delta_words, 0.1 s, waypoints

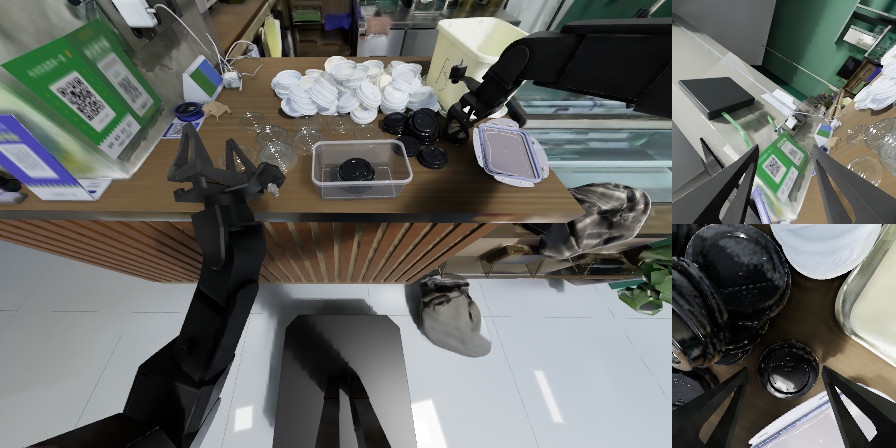R 327 317 478, -14 97 18, 81 0 59, 84. L -188 181 252, -23 -46 85, 38 77 52, 60. Base. Camera 338, -1 87 50, 100 1 0

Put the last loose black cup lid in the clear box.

R right 4 down 6 near 2 cw 1 open 1 L right 0 tipaway 0 open 1 B500500500
